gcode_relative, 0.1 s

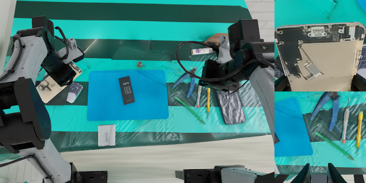R 286 -178 171, 14 27 -95, -19 -94 -29, 21. L 368 288 48, 0 1 -100, -72 -70 -1, 71. Camera 53 27 814, 31 -1 -95, -2 -100 0

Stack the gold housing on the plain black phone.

T1 G91 G1 X0.0 Y0.0 Z0.0 A0.0 B0.0 C0.0 S21.8
T2 G91 G1 X0.0 Y-0.3 Z-2.0 A0.0 B0.0 C0.0 S29.3
